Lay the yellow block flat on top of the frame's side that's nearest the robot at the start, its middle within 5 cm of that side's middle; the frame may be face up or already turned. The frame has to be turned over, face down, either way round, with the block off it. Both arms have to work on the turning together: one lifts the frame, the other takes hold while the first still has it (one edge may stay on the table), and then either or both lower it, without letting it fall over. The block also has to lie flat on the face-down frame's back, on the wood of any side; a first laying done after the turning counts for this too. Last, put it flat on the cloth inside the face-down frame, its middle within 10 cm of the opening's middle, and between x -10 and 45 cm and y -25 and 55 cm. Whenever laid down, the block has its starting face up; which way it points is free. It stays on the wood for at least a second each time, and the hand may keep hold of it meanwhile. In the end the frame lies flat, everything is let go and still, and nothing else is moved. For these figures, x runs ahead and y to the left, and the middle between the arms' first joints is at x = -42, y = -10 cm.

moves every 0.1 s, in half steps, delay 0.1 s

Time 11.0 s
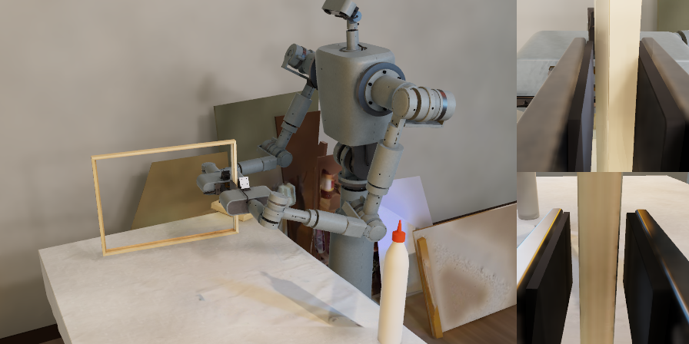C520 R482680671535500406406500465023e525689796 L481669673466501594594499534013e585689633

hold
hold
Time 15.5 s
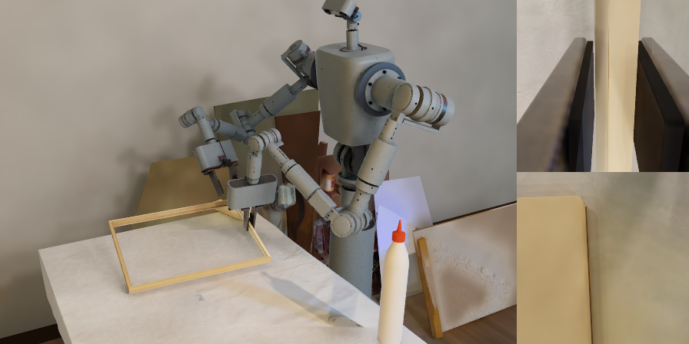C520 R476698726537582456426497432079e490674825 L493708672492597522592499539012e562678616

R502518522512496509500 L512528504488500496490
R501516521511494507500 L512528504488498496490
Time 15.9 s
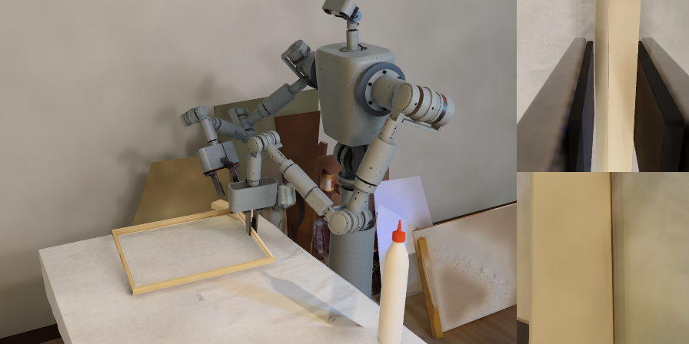C520 R476701731534587464429499430079e489673826 L495713673496599513592499539012e560677619

R501514513509498506500 L509522504493498497490e504504514
R503512512508496505500 L509520504493498497490e507506515
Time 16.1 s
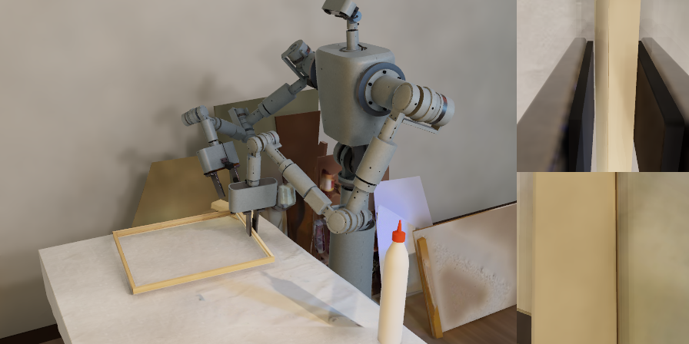C520 R476702732533588466430499429079e488672826 L495713673496599510592499540012e559677620

R502512511506498501500 L508518502493500497490
R499512510503500501500 L507520500494500499490
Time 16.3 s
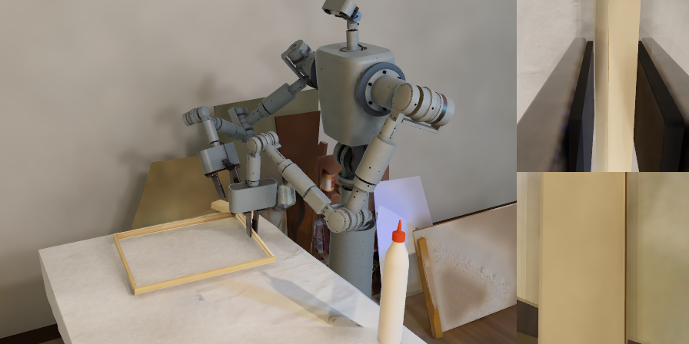C520 R476704733532590469430500428079e488672826 L495715674498600508592499540012e559678622

R499512510502498503500 L507520503494500499490
R501510509 L507518503
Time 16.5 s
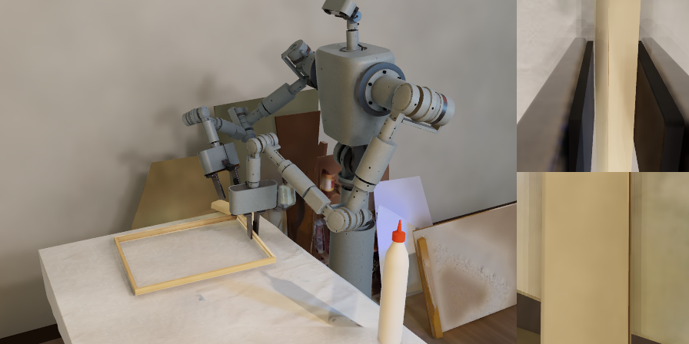C520 R476705734531590470430500428079e488672827 L496716673499600506592499540012e559678623

R501510506 L506516501497500499490
R501510506 L506516499e508506509
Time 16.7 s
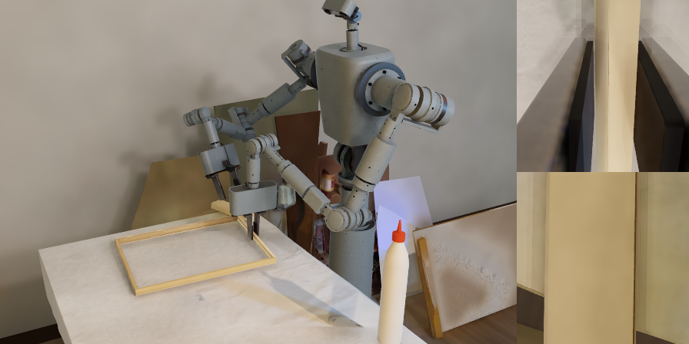C520 R476706735531590470431500428079e489672827 L496717674499600504592499540012e559678624

R501508506 L504516500497500499490e509508511
R500508504 L504516502497500499490
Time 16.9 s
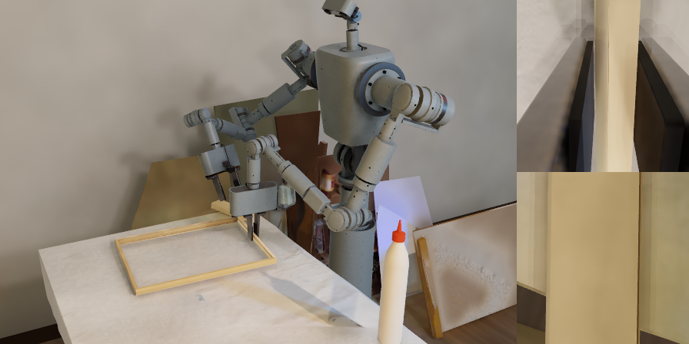C520 R476707735531590470431500428079e489673828 L496718674499600503592499540012e560678624

R500506504 L503514501497498499490
R500506504 L504512500
